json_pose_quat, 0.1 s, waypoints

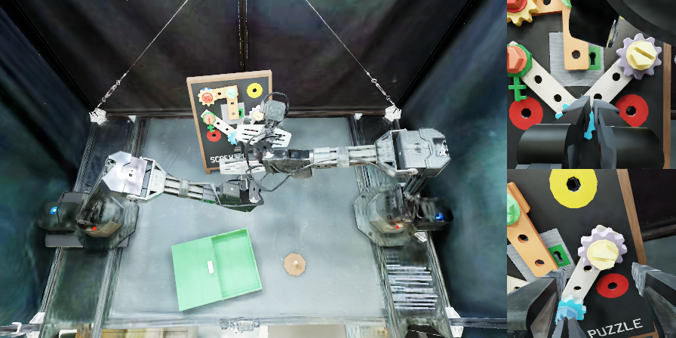R 235 -42 242, 90 11 -43, -2 -96 -29, 59. L 203 8 196, 99 11 -11, 11 -99 -3, 0. Camera -286 -20 962, 44 -1 -90, -1 -100 0
{"right": {"position": [0.235, -0.042, 0.242], "rotation": [0.117, -0.840, 0.086, -0.523], "gripper": 0.059}, "left": {"position": [0.203, 0.008, 0.196], "rotation": [0.047, -0.743, -0.034, -0.667], "gripper": 0.000}}

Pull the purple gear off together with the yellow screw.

{"right": {"position": [0.247, -0.045, 0.228], "rotation": [0.104, -0.842, 0.084, -0.522]}, "left": {"position": [0.219, 0.010, 0.194], "rotation": [0.053, -0.736, -0.035, -0.674]}}
